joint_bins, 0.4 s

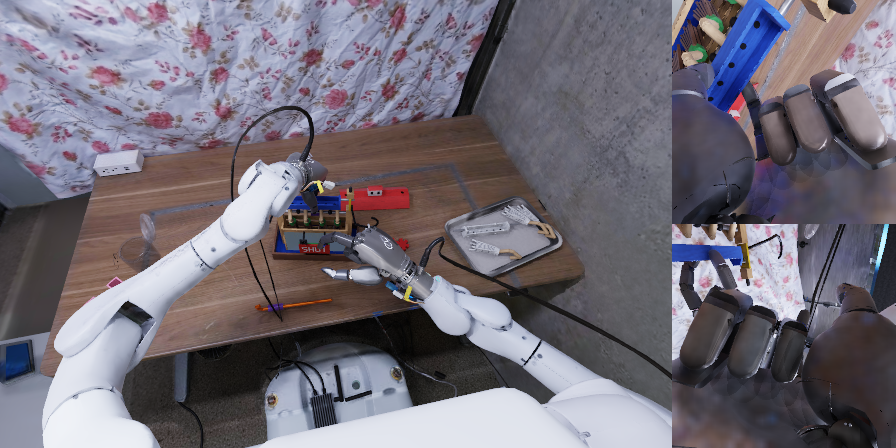R joints -78 -49 -16 -123 -33 25 -22, 377 -1 259, 27 88 -38, -82 0 -58, 36, tips -47 -133 237, -47 -181 242, -20 -140 138, -1 -141 133, 16 -150 128. L joints 5 36 60 -116 55 19 -60, 570 0 210, 8 25 -97, 98 -20 3, 27, tips -84 143 213, -84 185 218, -43 153 124, -25 150 119, -9 162 112. Camera 41 38 878, 56 -10 -83, -18 -98 0

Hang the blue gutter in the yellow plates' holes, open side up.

128 128 128 128 128 128 128 95 128 128 128 128 128 128 128 128 128 128 128 128 128 128 128 125 129 131 129 125 130 130 47 128 128 128 128 128 128 128 128 128 128 128 128 128 128 128
